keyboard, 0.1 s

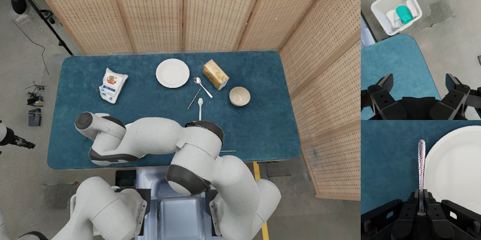R -345 1030 234, -1 100 0, 100 1 -5, 6. L -698 915 198, 0 100 -1, -94 0 33, 85. Camera 1107, 1 95 32, 100 -1 0

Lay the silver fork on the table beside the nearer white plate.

R> a9 f5 s2 q1 x6
